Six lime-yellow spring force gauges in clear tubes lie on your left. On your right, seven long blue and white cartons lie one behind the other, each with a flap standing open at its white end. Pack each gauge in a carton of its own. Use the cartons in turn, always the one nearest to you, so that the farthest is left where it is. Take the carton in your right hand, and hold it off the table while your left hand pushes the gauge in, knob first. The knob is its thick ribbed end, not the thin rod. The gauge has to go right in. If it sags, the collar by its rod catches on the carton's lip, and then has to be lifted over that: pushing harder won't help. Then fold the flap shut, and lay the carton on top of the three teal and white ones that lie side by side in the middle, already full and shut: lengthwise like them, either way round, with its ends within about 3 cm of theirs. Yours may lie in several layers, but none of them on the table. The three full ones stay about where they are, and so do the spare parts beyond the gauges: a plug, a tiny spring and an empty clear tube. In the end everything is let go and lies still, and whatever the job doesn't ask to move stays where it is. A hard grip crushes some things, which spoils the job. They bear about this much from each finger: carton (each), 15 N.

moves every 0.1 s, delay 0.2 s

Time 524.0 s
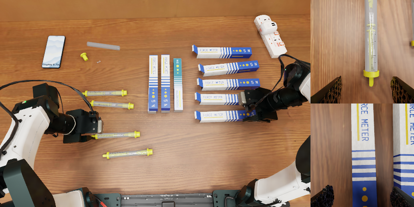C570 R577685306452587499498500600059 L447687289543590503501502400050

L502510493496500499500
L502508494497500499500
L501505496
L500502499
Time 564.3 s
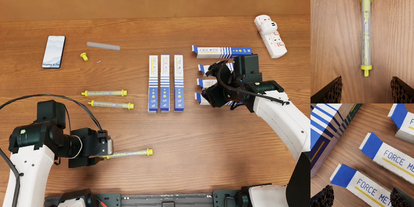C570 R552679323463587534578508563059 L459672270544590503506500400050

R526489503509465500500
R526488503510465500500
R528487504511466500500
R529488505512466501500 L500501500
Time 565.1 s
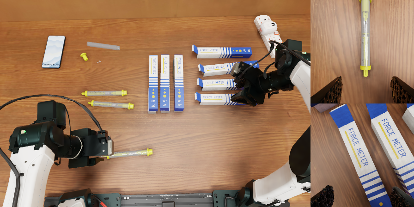C570 R573677321452587507530509595059 L459674270544590503506500400050

R518504506511476499500 L499525499
R513507504509481499500 L500524498
R509508503507488500500 L500521498
R507508503505493500500 L500517499
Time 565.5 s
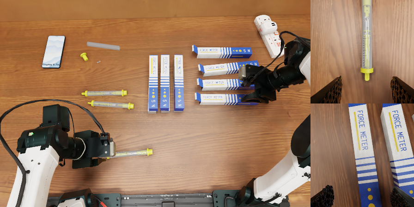C570 R577679321451587501509504599059 L459681270544590503506501400050

R506508503504496500500 L500514499
R505509502503498501500 L500511500
R504510500 L500510500
R503509498 L500509499
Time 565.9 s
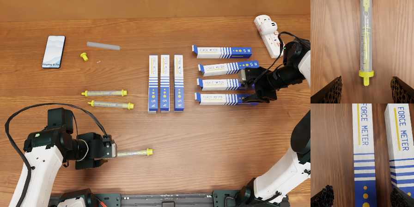C570 R578681323452588502504500600059 L459686270544590503506500400050

R502510497 L500509499
R502511497 L500509499
R502510497 L499507500
R502508496 L500505500
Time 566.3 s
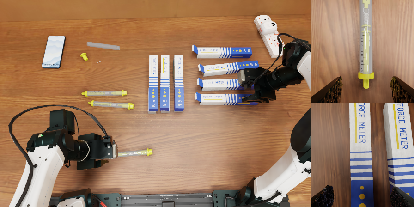C570 R579683323452588502503499600059 L459689270544590503506500400050

R502505497 L500503500
R502504497
R502504497
R502504497
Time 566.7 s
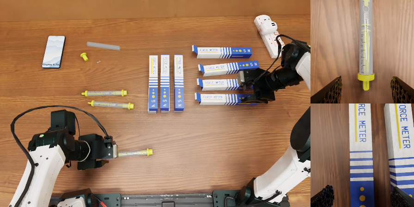C570 R579684323452588502503500600059 L459690270544590502506500400050

R501503497
hold
hold
R499499501
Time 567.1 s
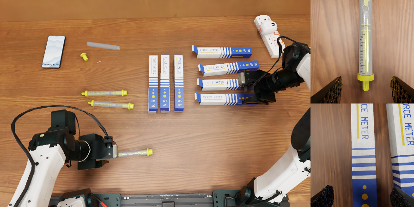C570 R579685322452588501503500600059 L459690270544590502506499400050

hold
hold
hold
hold
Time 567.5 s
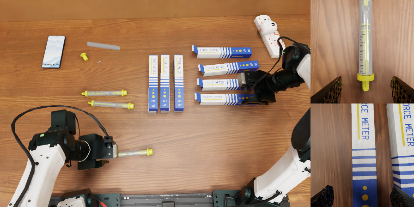C570 R579685322451587502503500600059 L459690270544590502506499400050

R500503501 L499503500
R500506501 L499506500499501500500
R500506500 L499506500
R500507498 L499506500
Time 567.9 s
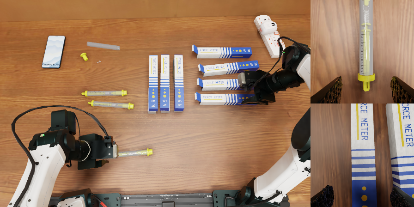C570 R579686323451587503503499600059 L459691270544590502506499400050

R500508499 L499507500
R500507499 L499506499
R500507499 L499507499
R500508499 L499507500
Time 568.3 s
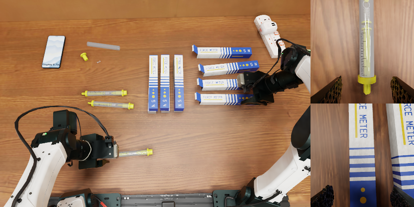C570 R579688323451587502503499600059 L459693270544590501505498400050

R500507499 L499506500
R500508498 L499506499
R501508499499499500500 L499507500
R501507499 L499506499
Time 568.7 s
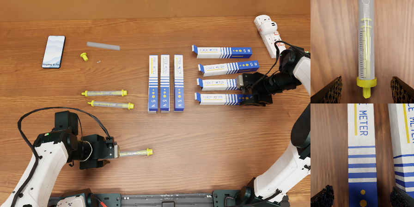C570 R579690323451587502503499600059 L459695270544590501505499400050

R501507499 L499507499
R501507500 L499507499
R500506499 L499506499
R500508498 L499506499
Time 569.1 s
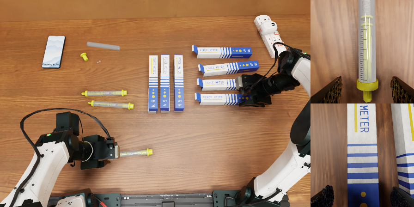C570 R579693323451587502502499600059 L459698270544590501505499400050

R500508499 L499507500
R500507499 L499507500
R500508498 L499504499
R500508498
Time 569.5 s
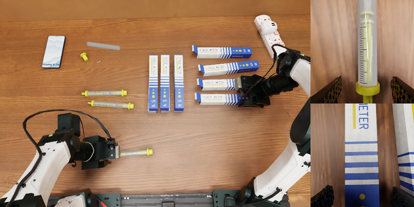C570 R579695323450587502502499600059 L459700270544590501505499400050

R500507499
R500508499500500499495 L499500500501500500486
R500508499500500499495 L499500501501500500486
R500507498499500500495 L499499501501500500492
